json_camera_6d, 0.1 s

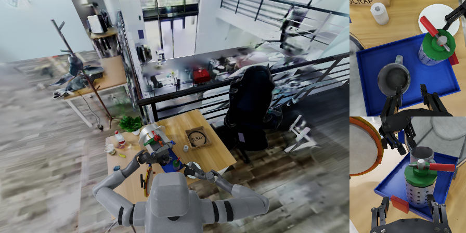R 49 450 1120, -87 -5 49, 38 -69 62, 69. L -86 391 1147, 53 35 77, 41 69 -60, 34. Camera 1292, -1 -65 -76
{"right": {"position": [0.049, 0.450, 1.120], "rotation": [-0.305, -0.726, -0.616, 0.381, -0.686, 0.620], "gripper": 0.069}, "left": {"position": [-0.086, 0.391, 1.147], "rotation": [0.739, -0.637, -0.219, 0.413, 0.686, -0.599], "gripper": 0.034}}

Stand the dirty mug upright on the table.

{"right": {"position": [0.057, 0.432, 1.137], "rotation": [-0.294, -0.679, -0.672, 0.240, -0.733, 0.636], "gripper": 0.072}, "left": {"position": [-0.086, 0.390, 1.147], "rotation": [0.739, -0.638, -0.218, 0.415, 0.686, -0.598], "gripper": 0.034}}
